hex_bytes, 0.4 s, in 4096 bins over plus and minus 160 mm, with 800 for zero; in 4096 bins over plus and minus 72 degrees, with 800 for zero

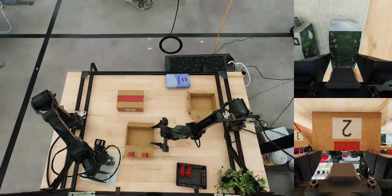R 12 985 217, -93 37 3, -3 0 -100, 79. L -267 1015 94, 24 97 -6, 22 0 98, 52. Camera 1059, -2 91 41, 100 2 0

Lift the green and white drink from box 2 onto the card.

8008008008008008000068027FE8018007F6802CBA
